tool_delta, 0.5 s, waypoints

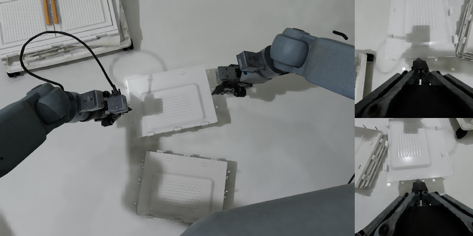R 106 1100 373, -53 84 -7, -15 -1 99, 0. L -137 1101 325, 51 83 22, 18 14 -97, 0. Camera 1182, 0 96 26, 100 0 0

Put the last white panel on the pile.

R522356493494502513500 L516601476489505514500
